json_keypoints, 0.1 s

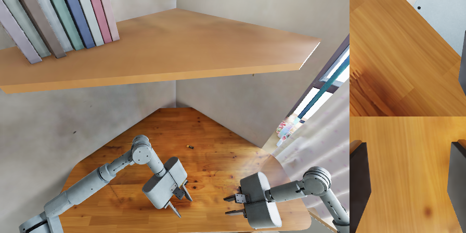R 456 -213 98, 4 50 -86, 100 -9 -1, 41. L 453 -28 128, -37 -44 -82, -76 65 -1, 62. Base. Head 0 46. Camera 299 1 776, 69 0 -72, 0 -100 0
{"right": {"points": [451.6, -273.2, 201.6, 425.9, -210.2, 98.1, 486.9, -215.8, 97.7]}, "left": {"points": [497.7, 25.2, 226.2, 422.3, -1.4, 127.8, 484.3, -54.5, 128.5]}, "base": [0.0, 0.0, 0.000], "head": [0.000, 0.802]}

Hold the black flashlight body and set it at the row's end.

{"right": {"points": [451.4, -273.5, 201.4, 426.2, -210.5, 97.9, 486.3, -216.1, 97.4]}, "left": {"points": [497.6, 25.2, 226.3, 422.8, -1.9, 127.9, 484.0, -54.2, 128.7]}, "base": [10.0, 1.8, 0.000]}
